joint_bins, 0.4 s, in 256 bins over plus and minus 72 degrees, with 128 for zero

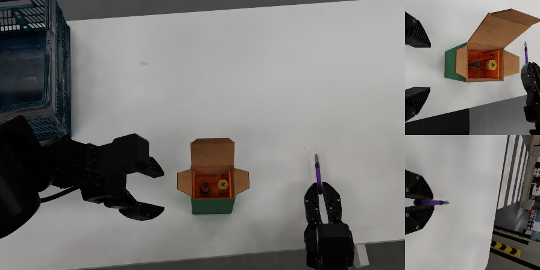R joints 21 -32 33 -102 -20 -3 -44, 363 -240 49, 90 -18 -39, -11 -98 19, 7. L joints -52 52 -79 -104 22 27 -43, 383 80 98, -3 -57 -82, -100 7 -1, 60. Camera 146 19 905, 39 -4 -92, -11 -99 0

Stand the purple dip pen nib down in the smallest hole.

125 83 128 92 132 164 152 0 128 128 128 128 128 128 128 150
